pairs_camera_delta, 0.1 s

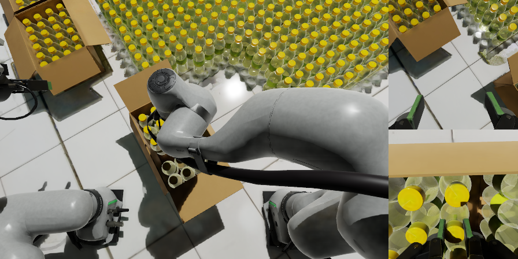R -57 -13 799, 5 29 96, 49 83 -28, 30. L -467 -127 607, 3 -21 98, 100 -1 -4, 91. Camera 929, -4 -28 -96

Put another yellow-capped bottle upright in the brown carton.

R: position x=+1 y=+1 z=+3 rotation rx=+0.3 ry=-0.4 rz=+0.2 grip=-30
